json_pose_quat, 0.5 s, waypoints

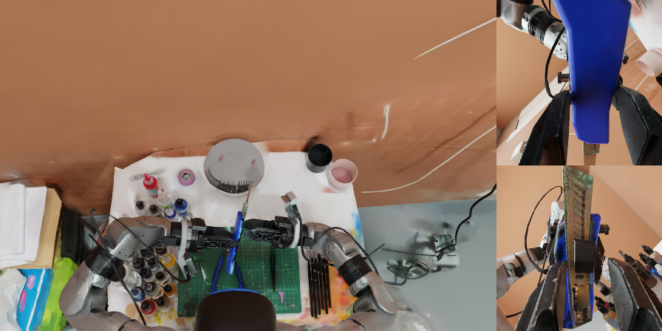R 254 -10 211, 6 96 29, 65 18 -74, 29. L 232 21 211, -3 -95 -30, 66 21 -72, 32. Camera 14 -6 1121, 39 -1 -92, -2 -100 0
{"right": {"position": [0.254, -0.010, 0.211], "rotation": [0.745, -0.568, -0.185, -0.296], "gripper": 0.029}, "left": {"position": [0.232, 0.021, 0.211], "rotation": [0.198, 0.293, 0.752, -0.557], "gripper": 0.032}}

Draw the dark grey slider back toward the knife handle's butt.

{"right": {"position": [0.254, -0.012, 0.211], "rotation": [0.746, -0.568, -0.182, -0.295], "gripper": 0.025}, "left": {"position": [0.229, 0.019, 0.210], "rotation": [0.196, 0.292, 0.749, -0.561], "gripper": 0.000}}
